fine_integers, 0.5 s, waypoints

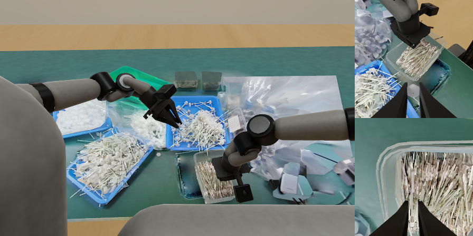R 337 -107 47, 1 -5 -100, -18 98 -5, 11. L 430 63 220, -42 -71 -57, -80 58 -14, 13. Base. Camera 64 61 621, 70 0 -72, 0 -100 0
33738,-10674,4716,-2875,31220,-822,1095,43002,6273,22014,9514,-20519,6722,1336,0,0,0

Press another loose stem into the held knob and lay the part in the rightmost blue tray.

33820,-10866,4506,-2750,31321,-833,0,43002,6273,22014,9519,-20518,6721,784,0,0,6
